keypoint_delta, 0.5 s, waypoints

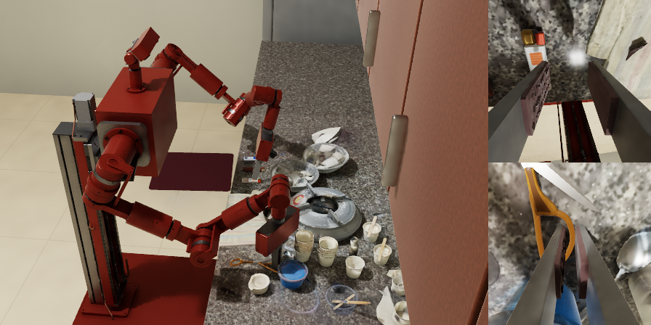R 98 1242 1273, 0 100 -1, 62 1 79, 7. L 40 1198 1679, -24 96 -13, -5 -14 -99, 30. Camera 1254, 0 56 83, 100 0 0

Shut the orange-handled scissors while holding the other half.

R499464499505500506497500495 L500500500500501504500499495
